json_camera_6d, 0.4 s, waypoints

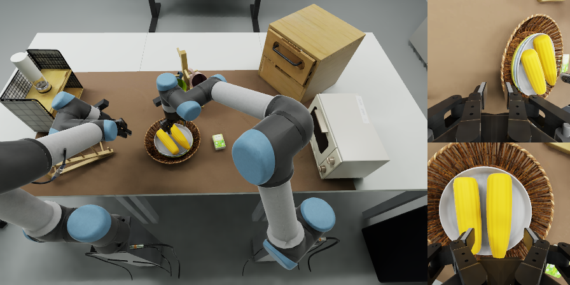R -173 -68 1088, -1 53 85, 78 -52 33, 68. L -404 -41 1067, 54 39 75, 84 -36 -41, 26. Camera 1022, 1 -52 -85
{"right": {"position": [-0.173, -0.068, 1.088], "rotation": [-0.620, -0.668, 0.412, 0.785, -0.522, 0.334], "gripper": 0.068}, "left": {"position": [-0.404, -0.041, 1.067], "rotation": [-0.110, -0.848, 0.519, 0.836, -0.361, -0.413], "gripper": 0.026}}

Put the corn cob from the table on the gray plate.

{"right": {"position": [-0.174, -0.091, 1.054], "rotation": [-0.620, -0.675, 0.401, 0.785, -0.522, 0.334], "gripper": 0.068}, "left": {"position": [-0.404, -0.041, 1.067], "rotation": [-0.110, -0.848, 0.519, 0.836, -0.361, -0.413], "gripper": 0.026}}
